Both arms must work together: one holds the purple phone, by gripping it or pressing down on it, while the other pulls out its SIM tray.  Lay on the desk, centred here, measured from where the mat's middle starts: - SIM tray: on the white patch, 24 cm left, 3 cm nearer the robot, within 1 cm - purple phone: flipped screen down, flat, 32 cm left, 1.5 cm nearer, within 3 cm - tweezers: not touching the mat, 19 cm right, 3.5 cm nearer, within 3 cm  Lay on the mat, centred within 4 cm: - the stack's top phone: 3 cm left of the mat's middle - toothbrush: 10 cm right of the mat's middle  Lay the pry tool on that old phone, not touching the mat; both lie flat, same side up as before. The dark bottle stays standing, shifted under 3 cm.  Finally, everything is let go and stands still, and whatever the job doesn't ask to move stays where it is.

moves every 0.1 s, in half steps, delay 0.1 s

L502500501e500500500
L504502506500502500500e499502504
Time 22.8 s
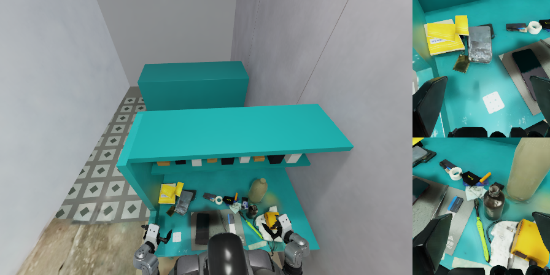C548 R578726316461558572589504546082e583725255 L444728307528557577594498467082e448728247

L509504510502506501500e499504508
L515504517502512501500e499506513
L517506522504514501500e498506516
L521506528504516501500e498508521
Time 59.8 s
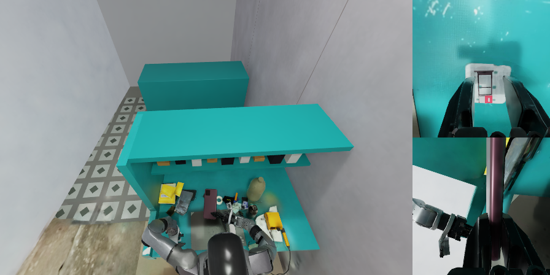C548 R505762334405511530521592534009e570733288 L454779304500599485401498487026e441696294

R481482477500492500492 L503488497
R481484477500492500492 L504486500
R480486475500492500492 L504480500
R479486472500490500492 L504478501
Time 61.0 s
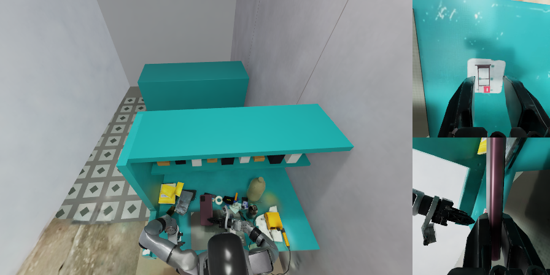C548 R500762326406524523531590532009e572733286 L454774304500599484401498486026e440692291

R485484483500494504493 L504496501
R485484483502494505492
R486482486502494505492
R486484486502494505492
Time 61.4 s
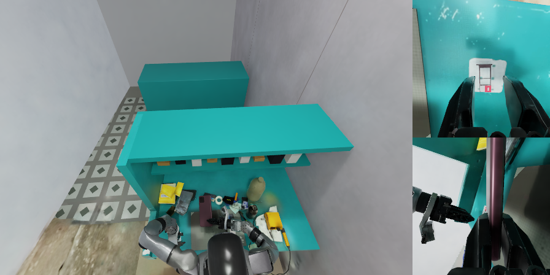C548 R500763325406526522532589532009e572733286 L454773304501599484401499486026e440692291

R485484483500494504492
R485484483500494504492
R485484483500494504493
R485484483500494504492
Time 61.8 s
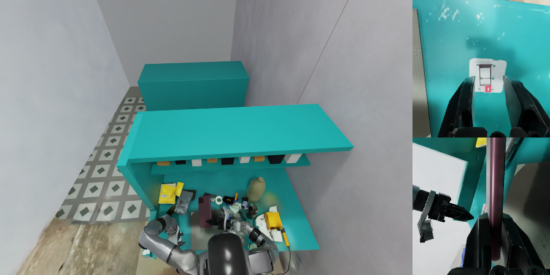C548 R499763324406528521534589532009e572733286 L454773304501599484401499486026e440692291

R485484483500494504493
R484484481500494504493
R485484483502494505492
R486482486502494507493
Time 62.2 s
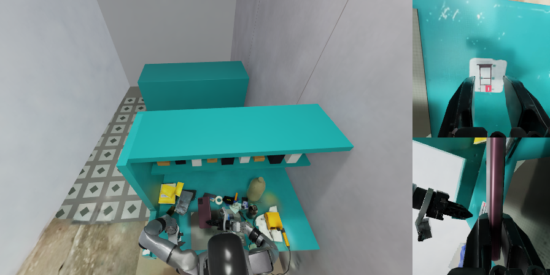C548 R499763322407530520535588532009e572733285 L454773304501599484401499486026e440692291

R487482489502494507493
R488482491501494509493
R488482491503496510492
R488480491503496510492
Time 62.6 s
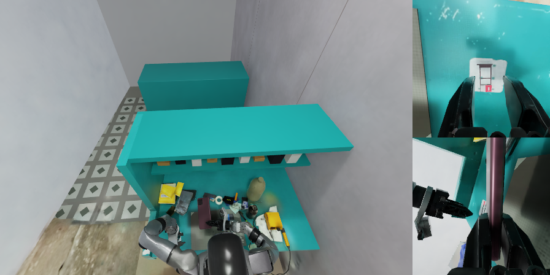C548 R498763322407530519535588532009e572733285 L454773304501599484401499486026e440692291

R491486494502498505492
R493490495
R496496499
hold
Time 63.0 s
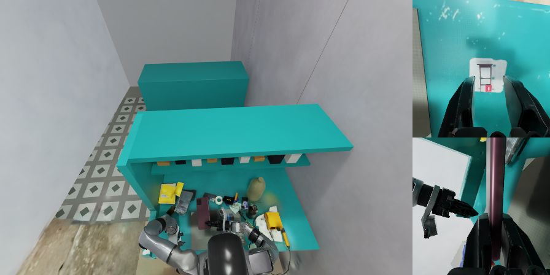C548 R497761321406527518532589533009e572733285 L454773304501599484401499486026e440692291

hold
hold
hold
L523482518507500492540
L548462536515500484540
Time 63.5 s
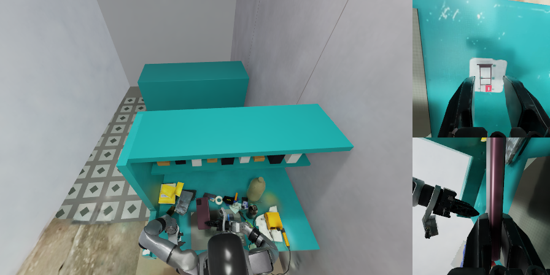C548 R497761321405527518532589533009e572733285 L455773304501599485401499486033e440691291

L567448548519500479540
L572446548517502479522
L572446548517502479510
L571446549517500479500
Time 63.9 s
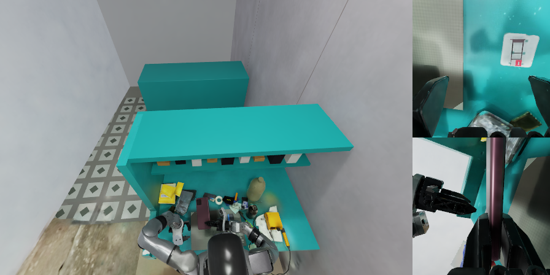C548 R497761321405527518532589533009e572733285 L465764312512599496402512487080e440688290

L573446550519500479500
L574444553519500479500
L576442553520502478500
L575442555520502478500
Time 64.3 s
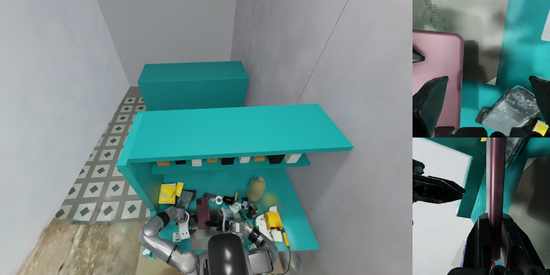C548 R497761321405527518532589533009e572733285 L476755321524597506404524489080e441685292

L553464540516500482500
L534482524512500485500
L516494513511500489500
L512500509510502491500
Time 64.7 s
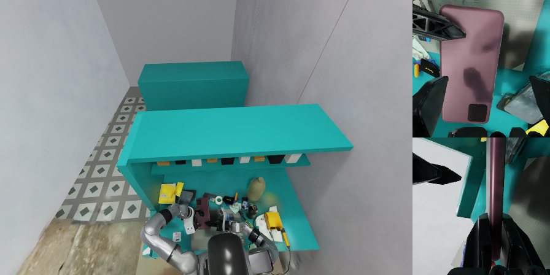C548 R497761321405527518532589533009e572733285 L484749326533594513406534492080e443684293

L509502510509502493500
L511500511509502493500
L510500513510502491500
L510500513510500491500
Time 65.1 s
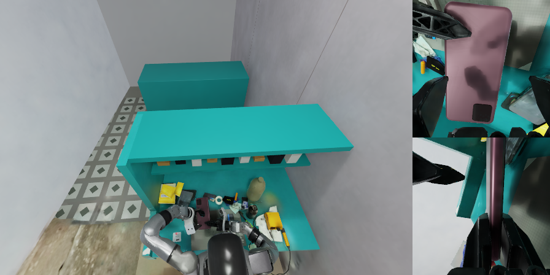C548 R497761321405527518532589533009e572733285 L485750327537591517408538493080e442685293

L509502510510500491500
L511500511510502491500
L511500511510502491500
L509500510509502493500
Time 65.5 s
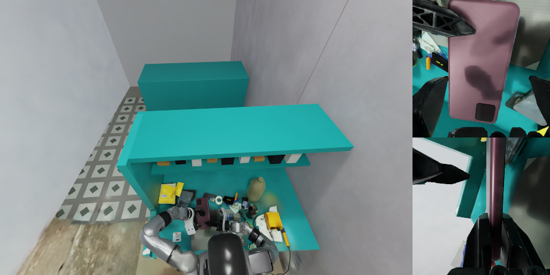C548 R497761321405527518532589533009e572733285 L487751328541589520410543495080e442686292

L508498507506502496500
L504498506
L504498506
L505498504
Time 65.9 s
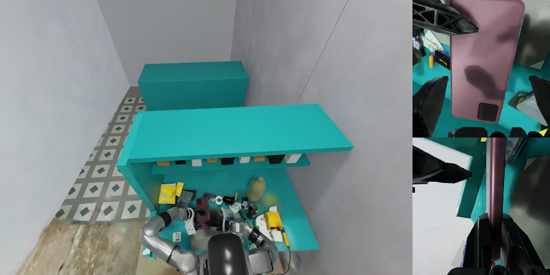C548 R497761321405527518532589533009e572733285 L487751328543587522411545496080e441687292

L503498503
L501498503
hold
hold
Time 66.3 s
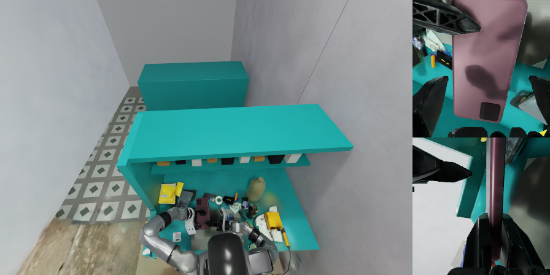C548 R497761321405527518532589533009e572733285 L488751329544587522411546497080e442687292

hold
L503504508502504501500
L507510514504506501500
L508512518506508502500
L508510518506506502500
